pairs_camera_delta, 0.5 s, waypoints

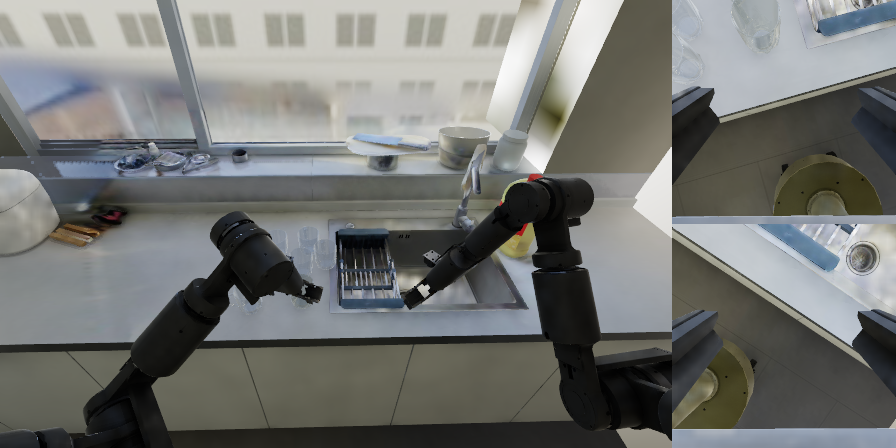R 194 159 715, -20 56 81, 82 -35 45, 78. L -99 161 724, 11 44 89, 97 16 -20, 78. Base. Camera 805, 0 -78 -63

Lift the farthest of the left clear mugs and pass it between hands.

L: position x=+0 y=+0 z=+0 rotation rx=+0.0 ry=+0.1 rz=-0.1 | base forward=+24 left=+3 turn_left=+0.2
